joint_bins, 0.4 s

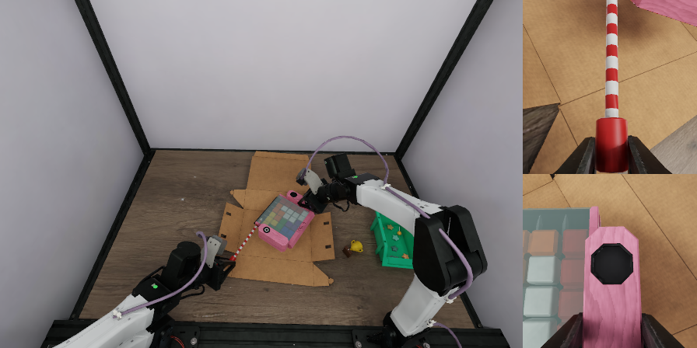R joints 20 100 72 -28 -22 -29, 389 -95 118, 35 53 -78, 82 -57 -2, 30. L joints -32 40 8 -3 16 -15, 189 137 65, 52 -64 -56, -55 -76 36, 17. Camera -130 48 804, 68 0 -73, 2 -100 1

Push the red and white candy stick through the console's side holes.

128 128 128 128 128 128 0 125 184 170 121 127 128 0
